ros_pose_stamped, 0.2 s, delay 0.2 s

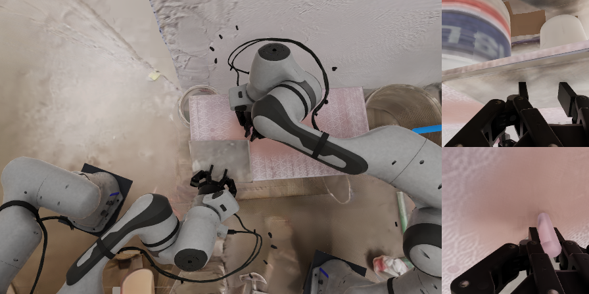R 351 18 348, -33 -10 -94, -35 -91 22, 19. L 205 76 337, 66 3 -75, -6 100 -1, 42. Camera 120 71 1242, 18 3 -98, 34 -94 4
right_pose: {position: {x: 0.3505, y: 0.0178, z: 0.3485}, orientation: {x: 0.965, y: -0.195, z: -0.156, w: 0.083}}
right_gripper: {position: 0.0185}
left_pose: {position: {x: 0.2046, y: 0.0760, z: 0.3372}, orientation: {x: -0.031, y: 0.935, z: 0.007, w: 0.352}}
left_gripper: {position: 0.0419}

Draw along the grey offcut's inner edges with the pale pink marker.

right_pose: {position: {x: 0.3432, y: 0.0117, z: 0.3535}, orientation: {x: 0.974, y: 0.165, z: -0.108, w: 0.108}}
right_gripper: {position: 0.0002}
left_gripper: {position: 0.0423}
